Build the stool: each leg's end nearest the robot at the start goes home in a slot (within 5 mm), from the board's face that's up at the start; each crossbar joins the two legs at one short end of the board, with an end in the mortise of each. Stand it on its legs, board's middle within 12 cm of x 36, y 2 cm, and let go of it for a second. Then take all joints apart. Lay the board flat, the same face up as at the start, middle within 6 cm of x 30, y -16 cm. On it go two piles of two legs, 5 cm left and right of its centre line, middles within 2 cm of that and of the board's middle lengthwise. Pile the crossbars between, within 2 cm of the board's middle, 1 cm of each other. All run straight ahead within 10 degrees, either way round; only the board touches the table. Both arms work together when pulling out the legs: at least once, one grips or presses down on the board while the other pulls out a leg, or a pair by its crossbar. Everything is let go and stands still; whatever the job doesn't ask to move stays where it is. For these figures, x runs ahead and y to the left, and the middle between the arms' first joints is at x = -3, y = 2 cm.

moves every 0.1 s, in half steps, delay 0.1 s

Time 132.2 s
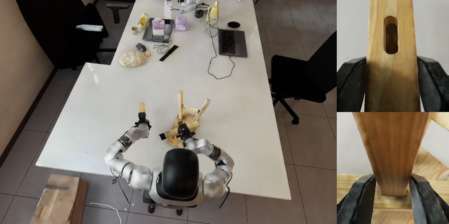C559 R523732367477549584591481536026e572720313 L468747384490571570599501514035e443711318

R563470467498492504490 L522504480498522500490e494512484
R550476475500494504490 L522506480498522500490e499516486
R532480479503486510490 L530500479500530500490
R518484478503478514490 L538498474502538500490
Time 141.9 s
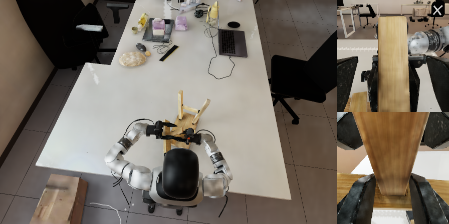C559 R508724351401487509509501600026e570730303 L516715352599496491491499400055e444714317

L520506496
L516504498
L510502497
L506502497
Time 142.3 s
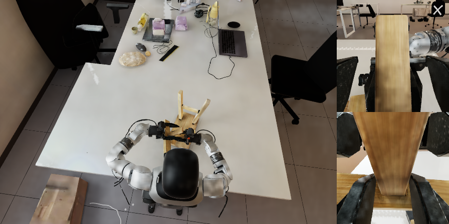C559 R508724351401487509509501600026e570730303 L518715351599496491491499400055e445715317

L504502498
L504502500
hold
hold
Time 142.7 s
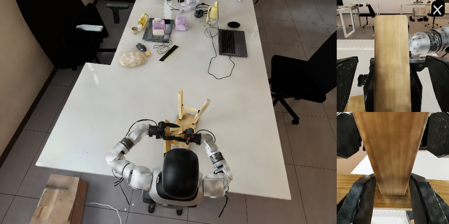C559 R508724351401487509509501600026e570730303 L519715351599496491490499400055e445715317

L500502500502500500460
L500500500502500500460
L500500500500500500460
L500500500500500500475
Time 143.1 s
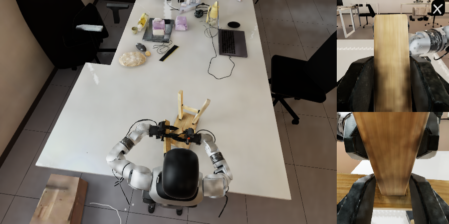C559 R508724351401487509509501600026e570730303 L519715351599496490490500400026e445715318

L500500500500500500475
L500500500500500500475
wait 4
R500500500498500500540
R500500500500500500540
R502500500498500500540
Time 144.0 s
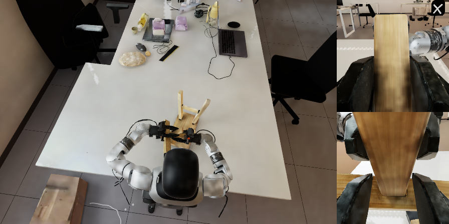C559 R508724351401487509509500600052e570730303 L519715351599497490490499400026e445715318

R502500500498500500526
R502500502498500500512
R502500502500500500505
hold
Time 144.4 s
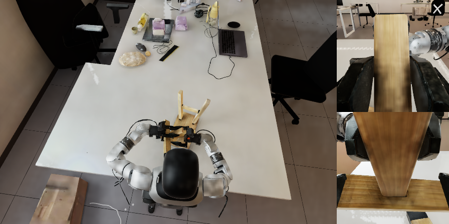C559 R508724351401487509509501600077e570730303 L519715351599497490490499400026e445715318

hold
hold
R506500499
R510500499
R524502498
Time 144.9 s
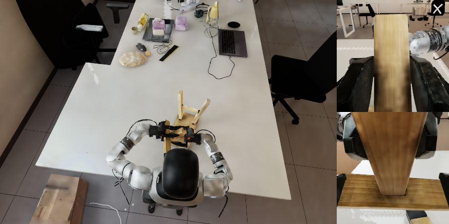C559 R508724351401488509509501600077e570729303 L519715351599497490490499400026e445715318

R536506496
R550508495498506500500 L500500500502498500490
R556510494498508500500 L500500502506498501490
R560508494498514498500 L500502504517492504490
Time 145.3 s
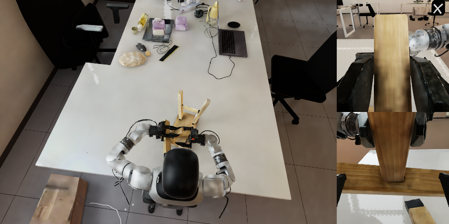C559 R516726350401488512512502599077e574729300 L519715351600497491491501400026e445715317

R557508492500518498500 L499502506525486507490
R554510492500524496500 L499502506535482508490
R549508491500526496500 L499500508539480510490
R548508493500528496500 L499500508541480512490
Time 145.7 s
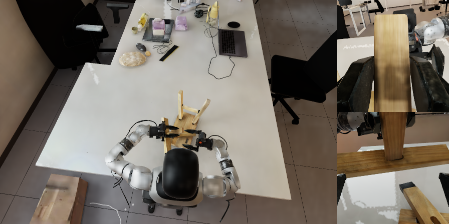C559 R526728349403491524524503597077e578728292 L519716352600503500500517401026e443714316

R546506493500528496500 L499500508541478512490
R546508493499528494500 L499500510541478512490
R548508493499530494500 L501500508541480512490
R550510493499530494500 L499500510542480516490
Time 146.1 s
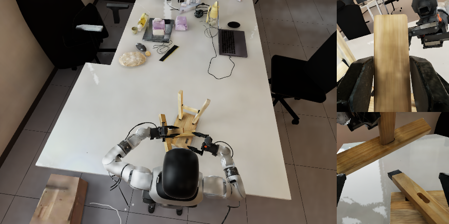C559 R534731347409495540540504591077e581726283 L519717354599508514509540409026e441713313

R550508493499530494500 L499504508542482520490
R550510493499530494500 L499504510540482522490
R550510493499530494500 L499506510538482522490
R552512493497530492500 L497508510537482524490
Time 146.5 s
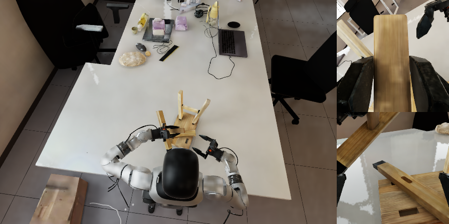C559 R541732346416498554554505584077e582725275 L520717355596514525512560421026e440712312

R551512491497528490500 L497508510537482524490
R551514491497528492500 L497510512537482526490
R551514491499530492500 L499508512537482526490
R551514491497530490500 L497510512535482529490
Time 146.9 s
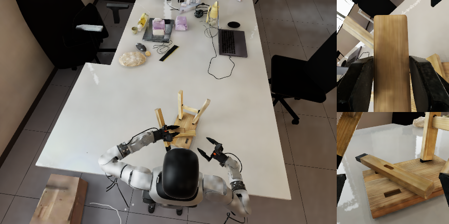C559 R551735345429502570570504571077e581722268 L520718357590521539509578439026e439709313

R549516489497530490500 L497510512533484531490
R547516489497526490500 L495512513534484533490
R545516489497526490500 L493512513532486535490
R537514490497520492500 L493514513532486535490
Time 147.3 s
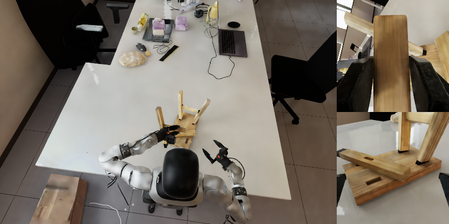C559 R559737344441506581581503559077e580721263 L520719358581528551497589455026e440708315

R529512491497518494500 L495514513530486535490
R519510492497510494500 L495516513530484535490
R513510493496506496500 L495514513530486537490
R505508493 L491516513526486540490
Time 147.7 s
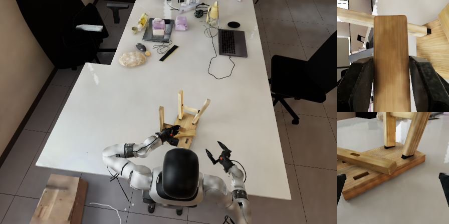C559 R562738343447507585585502553077e579720260 L520721359573534560482593469025e443708319

R505508493 L491518513524488542490e532502533
R503510494 L491518513522488542490e536502533
R503508494 L491514515522488540490
R502508496 L490514517522488542490
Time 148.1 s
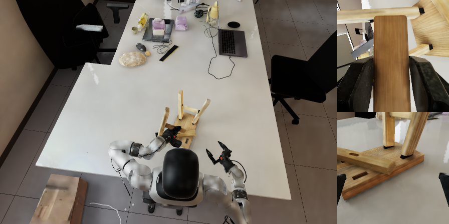C559 R563738343448507585585502552077e579720260 L520724361560542568460589480025e449707326

R502504498e494504497 L491516515520490542490
L491518515518492542490
L491518515516492543490
L491518515513494545490
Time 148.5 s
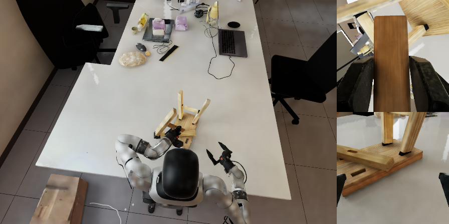C559 R563739343449508585586501551077e578720260 L520727363546549575438578487025e456704332

L493518515511496545490
L493518515511496545490e536486516
L493520513509496545490
L493518515507498546490
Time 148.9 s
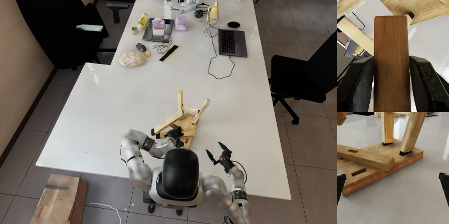C559 R563739343448509585586501552077e578720260 L519731364528556578418556489025e464700336

L496518517505500546490
L495524515499500546490
L495524513497500547490
L493524513495500545490e541460510
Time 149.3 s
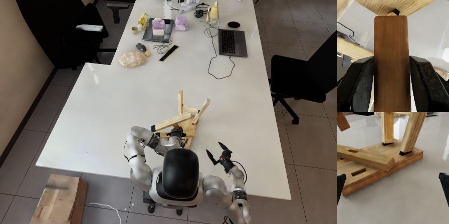C559 R563739343448509585586502552077e578720260 L519734366513561578406532491025e471697338

L493524515494502543490e545458507
L489532513496500535490
L489536509494498525490
L493524509500498516490
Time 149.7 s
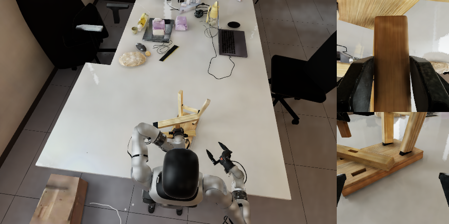C559 R563739343449509585586502552078e578720260 L519739367501566575401510493025e477692339

L495518509501498508490e520490500
L497516508e520488500
L497514508
L495516509
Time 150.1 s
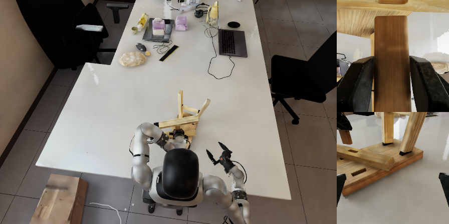C559 R563739343449509585586502552078e578720260 L519742367499567575400507493025e479691339

L497514508
L497510508
L499502508e512492499
L501496508e512488499
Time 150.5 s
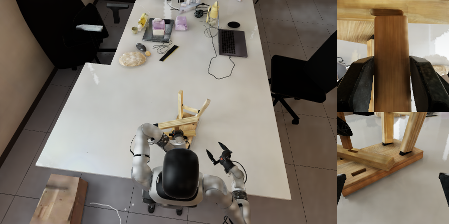C559 R563739343449509585586502552078e578720260 L518745367499567574400506492025e480692339

L497496506
L497498506
L501496506
L501496506
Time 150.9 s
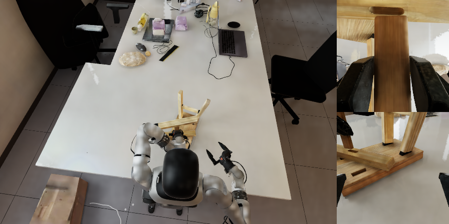C559 R563739343448509585586502552078e578720260 L518745367498567575401507492025e481691339

L500496504
L500496504
L502498504
hold
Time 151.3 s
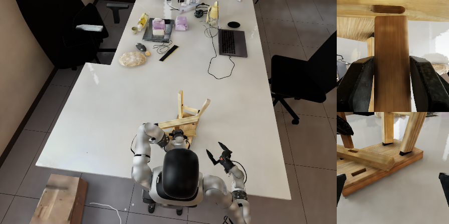C559 R563739343448509585586502552078e578720260 L518745368499566575401507492025e482691339

hold
hold
hold
L502504502500496500490
L504508504498490500490
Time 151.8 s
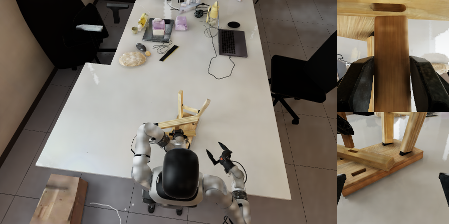C559 R563739343448509585586502552078e578720260 L518744368499566575401507492025e482691339

L502512502498490500490
L496514500498492500490
L496514500e512498499
L498514500e514494499
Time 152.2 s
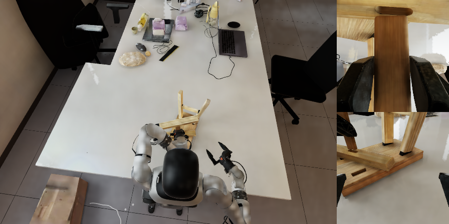C559 R563739343448509585586502552078e578720260 L519746369497565576401507489025e484692339

L496516498
L492514501
L496516500
L496520500
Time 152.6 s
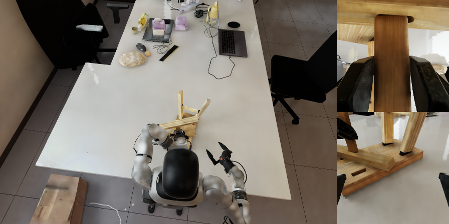C559 R563739343448509585586502552078e578720260 L520747369496565576401507489025e486692339

L498518498
L496518500
L498518498
L498518498
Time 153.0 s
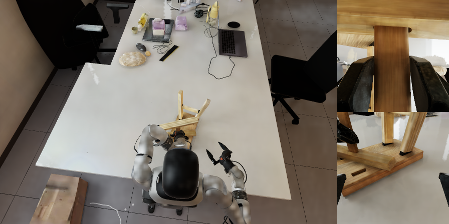C559 R563739343448509585586502552078e578720260 L520750369496565575401507488025e487694338

L498510500
L498510498e506498499
L500500500500500500490
L500500500
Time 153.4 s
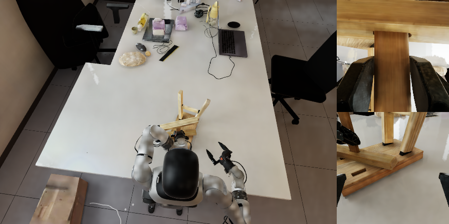C559 R563739343448509585586502552078e578720260 L520751369496565576401508489025e487695338

hold
hold
L497512492496500502490
L494522484492500505490
L492530479489502507490
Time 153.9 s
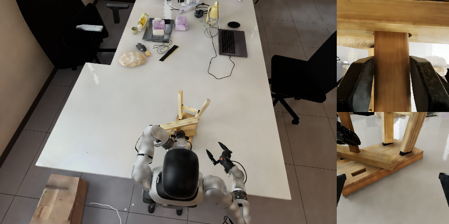C559 R563739343448509585586502552078e578720260 L520751369496565576401508489025e488694338

L491538473485502510490
L491540471485504510490
L489542471483504510490
L489542471483504510490
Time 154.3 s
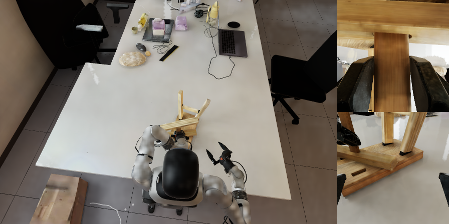C559 R563739343448509585586502552078e578720260 L520751369496565576401508488025e488694338

L489540473485502510490
L490532477487502507490
L490524483490502505490
L493512491494500503490
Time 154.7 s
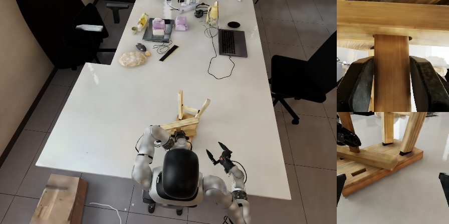C559 R563739343448509585586502552078e578720260 L521751369496565576401508488026e488694338

L496500500500500500490
L496486502502500500490
L494474505502500500490
L492462501
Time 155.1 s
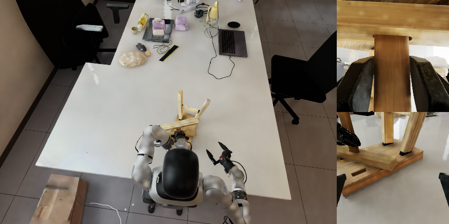C559 R563739343448509585586502552078e578720260 L520750369497565576401507490026e488693338

L491456495
L493472491
L495490492e502484498
L496498498e506492497
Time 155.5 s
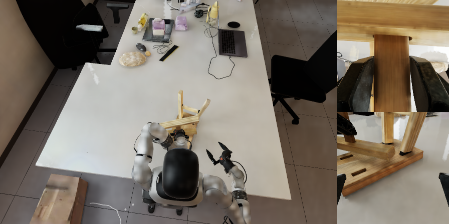C559 R563739343448509585586502552078e578720260 L520744368497565576401507490026e487689338

L496500500
L496502500
L496502500
hold
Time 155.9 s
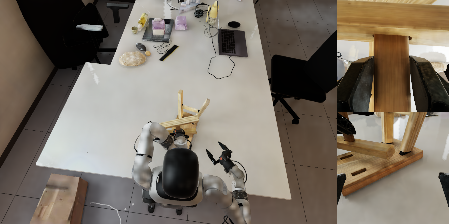C559 R563739343448509585586502552078e578720260 L519744368497565576401508489026e487687338

hold
L502476498505502491490
L507450493510504483490
L515436490517510472490
L519438488521512466490
L519446488518514462490
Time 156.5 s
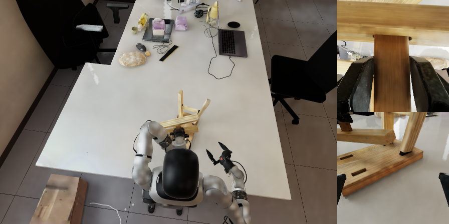C559 R563739343448509585586502552078e578720260 L521736367507558581402521494026e485684338

L517450488518516462490
L517454488516516460490
L519456486514518460490
L517460488510518461490
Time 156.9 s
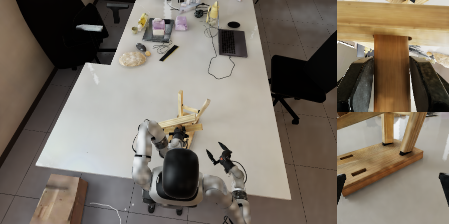C559 R563739343448509585586502552078e578720260 L524728365526547584409542504026e483683338

L517462488508520461490
L517468486506520459490e448530505
L516472484504522459490e436542505
L522472484504524459490
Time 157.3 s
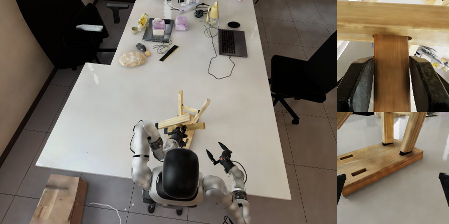C559 R563739343448509585586502552078e578720260 L524724364541538583420559512026e478685339

L528468481504526459490
L528474479500526460490
L524480481496526460490e429552479
L524482481494528460490e429552473
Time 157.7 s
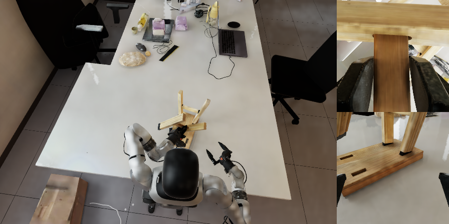C559 R563739343448509585586502552078e578720260 L527721362558527577437575520026e466693338

R498500500 L526478481496528460490
R486506501 L532476477496532460490
R474512501 L526480479492530461490
R450524503 L520486482490528461490
